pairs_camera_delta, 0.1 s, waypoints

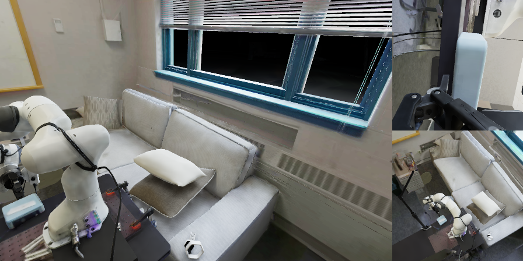R -804 304 872, 77 40 -49, 17 -88 -43, 86. Camera 1058, 5 -90 -44

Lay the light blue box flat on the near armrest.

position x=+15 y=+24 z=+3 rotation rx=+2.2 ry=+1.5 rz=-4.9 grip=+1
